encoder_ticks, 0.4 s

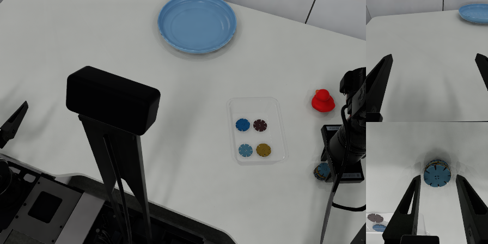R joints 8 104 -65 50 1 75, 257 -293 31, 0 0 -100, -92 -40 0, 42. L joints 0 1 -1 0 -2 3, 123 325 116, 100 -3 -3, -3 -100 -6, 97. Camera -92 -132 690, 45 18 -87, 37 -93 0
2140,3232,1303,2621,2055,2899,42,2046,2059,2033,2054,2025,2082,97

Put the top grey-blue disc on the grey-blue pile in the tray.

2139,3238,1299,2620,2055,2899,36,2046,2059,2033,2054,2025,2082,97
